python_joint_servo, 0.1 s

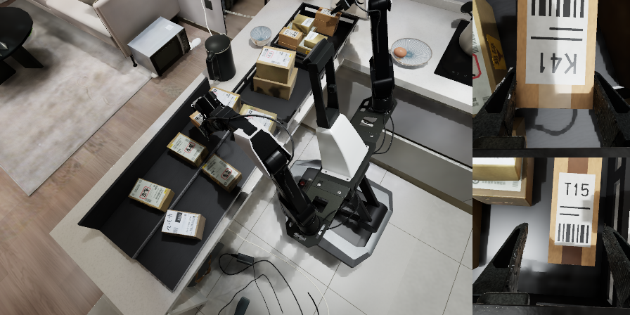R joints -60 109 -98 38 55 -43, 370 -609 143, 65 7 -76, 9 -100 -1, 63. L joints -13 91 -89 27 10 3, 460 276 152, 60 -5 -80, -16 -99 -5, 56. Camera -2 564 929, 33 -28 -90, -79 -60 -11
right.servo_j([-1.050, 1.895, -1.716, 0.657, 0.968, -0.751])
right.gripper.move(0.063)
left.servo_j([-0.223, 1.580, -1.561, 0.478, 0.167, 0.061])
left.gripper.move(0.056)

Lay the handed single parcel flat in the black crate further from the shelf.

right.servo_j([-0.961, 1.783, -1.699, 0.726, 0.953, -0.830])
left.servo_j([-0.268, 1.504, -1.584, 0.513, 0.145, 0.205])
left.gripper.move(0.015)
